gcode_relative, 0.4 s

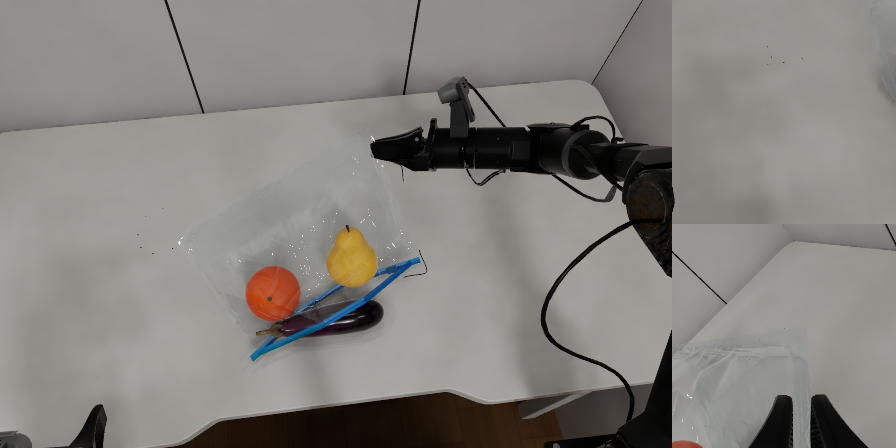R 450 -90 169, 30 92 -25, 71 -39 -59, 7. L 104 298 253, 82 -4 -57, -5 -100 -1, 100. Camera 4 30 751, 49 -6 -87, -12 -99 0

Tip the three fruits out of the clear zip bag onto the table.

T1 G91 G1 X5.4 Y-0.1 Z8.3 A-0.1 B-0.1 C-0.3 S0.0
